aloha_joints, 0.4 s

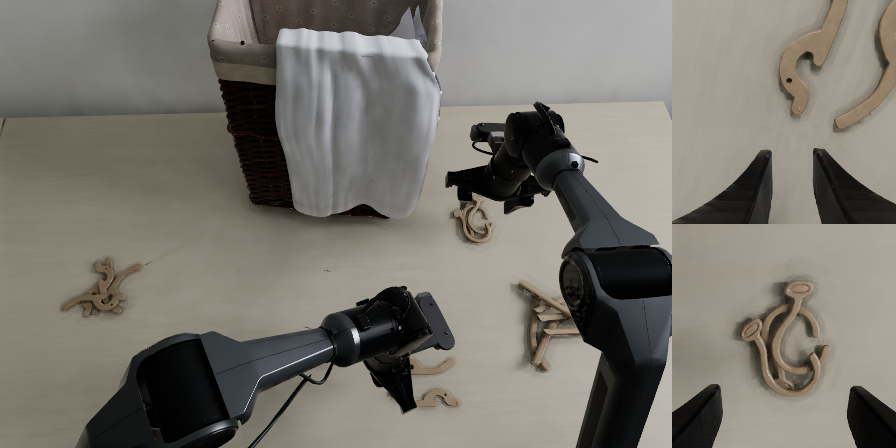R joints 5 126 -101 0 65 9, 458 -263 86, 7 1 -100, -10 -100 -1, 70. L joints -65 124 -90 1 61 5, 187 -74 56, 0 -1 -100, -93 -36 0, 23. Camera -2 3 855, 48 -1 -88, 0 -100 1
[-1.133, 2.162, -1.573, 0.014, 1.066, 0.085, 0.23, 0.079, 2.202, -1.770, -0.005, 1.130, 0.161, 0.70]

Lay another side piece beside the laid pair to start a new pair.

[-1.002, 1.961, -1.279, 0.010, 0.958, 0.203, 0.34, 0.079, 2.202, -1.770, -0.005, 1.130, 0.161, 0.70]
